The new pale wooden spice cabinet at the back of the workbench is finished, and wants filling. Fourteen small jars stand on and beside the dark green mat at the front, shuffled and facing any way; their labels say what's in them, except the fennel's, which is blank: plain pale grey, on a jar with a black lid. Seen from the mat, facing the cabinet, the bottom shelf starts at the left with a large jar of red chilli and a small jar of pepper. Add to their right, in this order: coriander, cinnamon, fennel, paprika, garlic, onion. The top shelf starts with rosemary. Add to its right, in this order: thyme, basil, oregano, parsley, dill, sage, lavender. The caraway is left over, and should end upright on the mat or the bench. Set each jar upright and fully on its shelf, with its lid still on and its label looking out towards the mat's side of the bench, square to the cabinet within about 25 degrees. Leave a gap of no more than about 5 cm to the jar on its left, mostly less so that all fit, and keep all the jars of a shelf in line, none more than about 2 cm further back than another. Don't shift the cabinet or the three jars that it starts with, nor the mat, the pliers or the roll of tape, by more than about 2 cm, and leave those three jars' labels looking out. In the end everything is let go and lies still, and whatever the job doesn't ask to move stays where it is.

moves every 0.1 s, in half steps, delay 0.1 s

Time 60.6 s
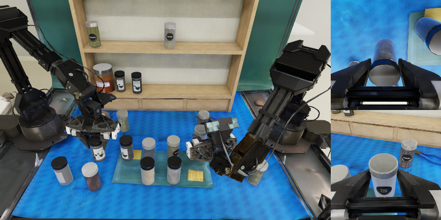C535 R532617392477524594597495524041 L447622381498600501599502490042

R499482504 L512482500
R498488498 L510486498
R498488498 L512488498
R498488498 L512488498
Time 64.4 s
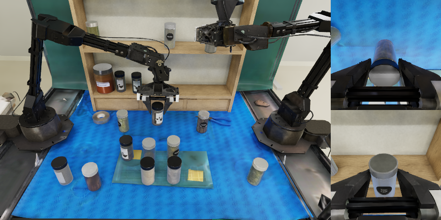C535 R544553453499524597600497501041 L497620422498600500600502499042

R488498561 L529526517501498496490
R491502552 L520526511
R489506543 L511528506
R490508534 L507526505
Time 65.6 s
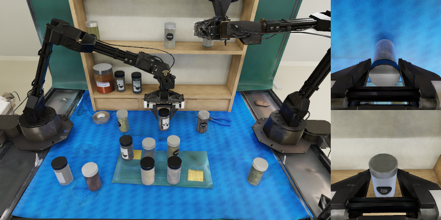C535 R544555467499524597600498502041 L501630424501600500600499500042

R489514506 L494510499
R489510506 L494506499
R489510506 L494504501
R489510506 L494506499
R489510506 L494506499
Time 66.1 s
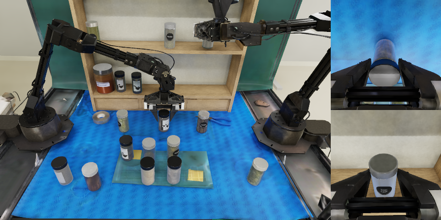C535 R544555467498524597600499502041 L501631424501600500600499500042

R491508504 L494504501
R494504503
R496504503
R496504501
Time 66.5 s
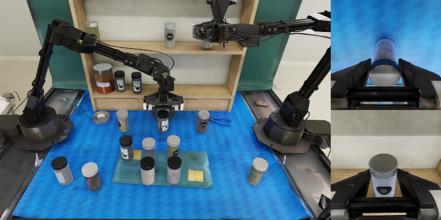C535 R543556467498523597600498502041 L501632424500600500600500500042

R498504500
hold
R500502500498500502514 L500498500500500498521
R498504500498500500514 L500498500500500498521
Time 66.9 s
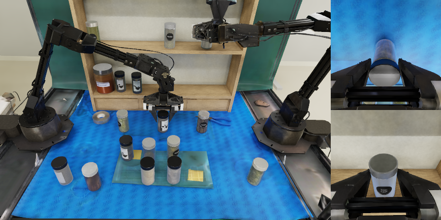C535 R543556467499523597600498502043 L500632424500600500600500500047

R500502500498500500510 L502496502500500498514
L500494500
L502494500
R500496498 L502496498
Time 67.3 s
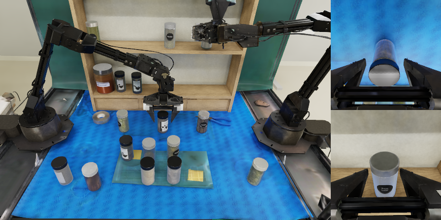C535 R543557467499524597600498502053 L500632425500600500600500500061

R500496500 L502494500
R499494474 L502474500
R499490449 L502450500
R489498425500496500500 L501430496503502495500
R479510416498494498500 L501422494505502493500
R478518423497494496500 L501426494507502493500
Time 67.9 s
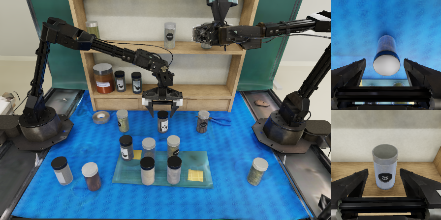C535 R542557458498524597600497503053 L499623425501600501600499499061

R472534436497492494500 L491436485510504490500
R466550447497492492500 L484442476516506487500
R463558454494490491500 L476450470518510487500
R466564455494490489500 L464466470523512490500
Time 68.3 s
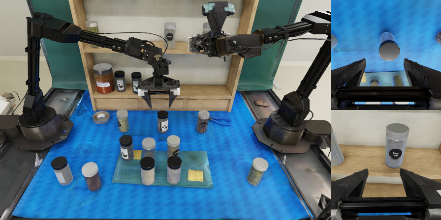C535 R537564448495527596600493507053 L496612423508599508600492497061

R466568457496488489500 L455482473525510492500
R468572459496488489500 L451490476525510494500
R468574457496486491500 L448500481526512495500
R468574455495486493500 L445510487526512499500
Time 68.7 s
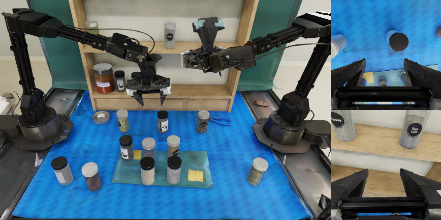C535 R530575441490530595598489514053 L488608420514597522599488491061

R470572455495486493500 L443516490527512501500
R471570452495484493500 L441518490529514501500
R471568450495484495500 L442518492533516500500
R474562454495484497500 L446518495531518501500
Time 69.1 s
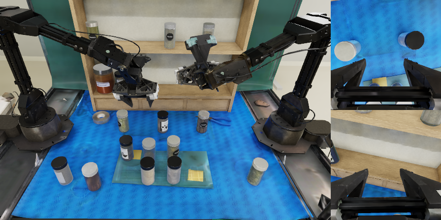C535 R524586434482534593596487523053 L477610419516592536598489483061

R474562454496482499500 L446518495535520500500
R471564452496480499500 L442516496538524497500
R482544465498486498500 L460512495528518499500
R484538468498486500500 L466510494528520497500
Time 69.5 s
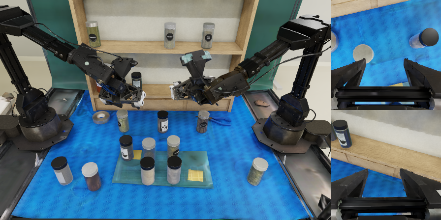C535 R519596426474537589594488533053 L468611418524583550595490471061

R484540468496486503500 L463510498531524492500
R482546465496484501500 L458512493537530489500
R482546465496482501500 L458512491537534491500
R484544466494484501500 L460512493539534491500
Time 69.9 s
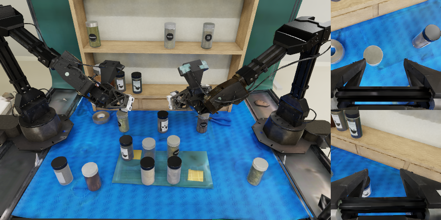C535 R515603421466539586591491541053 L461611417537571560590489457061

R486542468494484501500 L461512497539534489500
R487538470494484503500 L463510498539536489500
R490534475496484503500 L467510498535536490500
R495524483498488500500 L479510498526526495500
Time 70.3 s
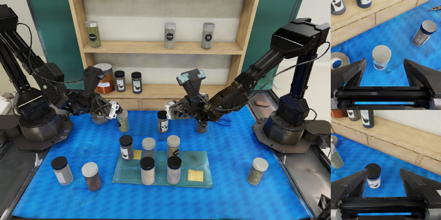C535 R512609417457541581587495549053 L454612417555555563579491439061

R497520484498490500500 L483510497524524496500
R497518484498490500500 L482510499523522494500
R497518484498492500500 L481508497521524494500
R502514487498494500500 L487508496518518499500
